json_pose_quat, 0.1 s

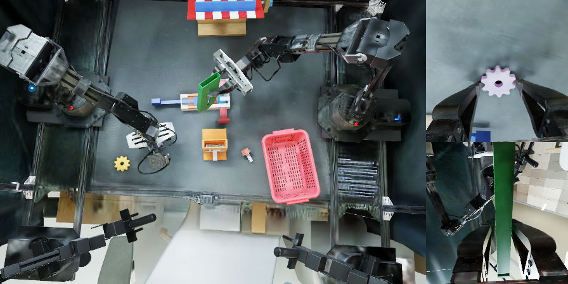R -15 11 218, -67 74 -4, -74 -67 1, 17. L -127 190 14, -3 2 -100, -36 93 3, 52. Camera -311 -21 1048, 18 1 -98, 6 -100 0
{"right": {"position": [-0.015, 0.011, 0.218], "rotation": [0.279, -0.657, 0.297, 0.634], "gripper": 0.017}, "left": {"position": [-0.127, 0.190, 0.014], "rotation": [0.014, 0.182, -0.983, -0.012], "gripper": 0.052}}

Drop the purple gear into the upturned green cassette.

{"right": {"position": [-0.018, 0.010, 0.212], "rotation": [0.273, -0.662, 0.297, 0.631], "gripper": 0.002}, "left": {"position": [-0.128, 0.182, 0.053], "rotation": [0.044, 0.200, -0.979, -0.008], "gripper": 0.039}}
